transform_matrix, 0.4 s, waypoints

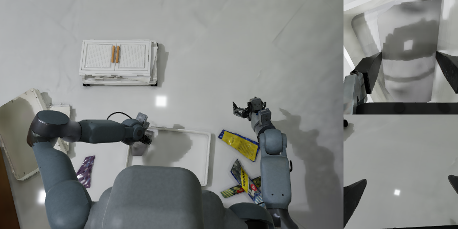R 536 -326 224, 78 22 -59, 28 -96 0, 101. L 371 141 27, 9 -4 -99, -36 -93 0, 67. Camera 36 -27 1518, 30 2 -95, 5 -100 0
right matrix: 0.565 0.277 0.777 0.536 0.167 -0.961 0.221 -0.326 0.808 0.005 -0.589 0.224; gripper: 0.101
left matrix: 0.927 -0.362 0.093 0.371 -0.360 -0.932 -0.040 0.141 0.101 0.004 -0.995 0.027; gripper: 0.067

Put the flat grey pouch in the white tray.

left matrix: 0.928 -0.362 0.088 0.370 -0.360 -0.932 -0.032 0.142 0.094 -0.002 -0.996 0.018; gripper: 0.079
